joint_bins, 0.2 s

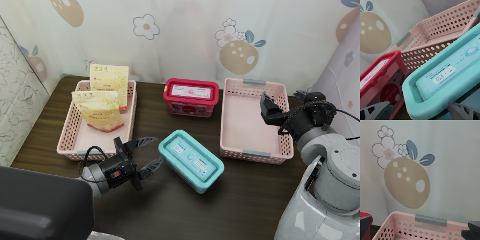R joints -95 -80 123 -128 2 48 47, 457 -302 249, 93 27 -26, 27 -96 -2, 79. L joints 122 -65 -71 -129 27 2 -18, 324 -2 117, 71 -67 -23, -66 -52 -54, 44. Camera 47 -128 703, 54 11 -83, 18 -98 -2

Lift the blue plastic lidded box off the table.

128 128 128 128 128 128 128 255 127 128 127 122 127 134 124 143
